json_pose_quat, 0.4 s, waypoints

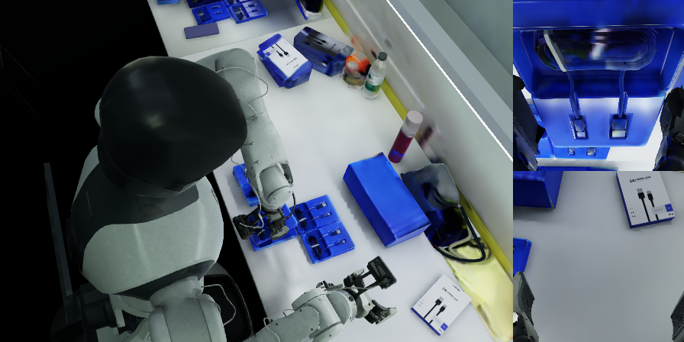R 458 -250 219, 82 10 -57, 14 -99 2, 120. L 309 94 49, 0 1 -100, -12 99 1, 104. Camera 56 -435 1348, 18 47 -86, 94 -35 0
{"right": {"position": [0.458, -0.250, 0.219], "rotation": [0.025, -0.883, -0.065, -0.464], "gripper": 0.120}, "left": {"position": [0.309, 0.094, 0.049], "rotation": [0.000, 0.063, -0.998, -0.004], "gripper": 0.104}}

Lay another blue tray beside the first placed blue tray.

{"left": {"position": [0.301, -0.024, 0.035], "rotation": [0.000, 0.008, -1.000, -0.003], "gripper": 0.092}}
